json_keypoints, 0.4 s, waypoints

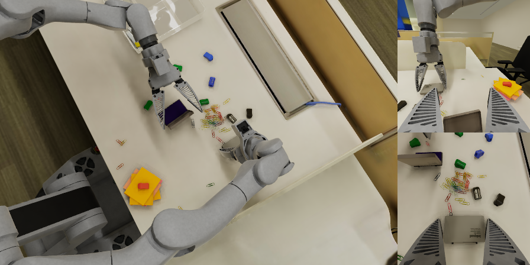R 618 -106 23, -2 37 -93, 100 8 1, 107. L 487 28 127, -6 -92 -38, -100 6 0, 120. Camera 364 -300 1330, 12 21 -97, 88 -48 0
{"right": {"points": [620.5, -151.4, 134.1, 554.2, -111.3, 22.5, 681.4, -101.6, 23.3]}, "left": {"points": [494.1, 139.0, 172.4, 417.3, 32.5, 127.4, 556.5, 23.6, 127.0]}}

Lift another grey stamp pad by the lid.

{"right": {"points": [621.5, -149.9, 130.5, 555.7, -109.6, 18.8, 682.3, -99.8, 19.9]}, "left": {"points": [494.0, 139.1, 172.3, 417.2, 32.5, 127.3, 556.6, 23.7, 127.1]}}
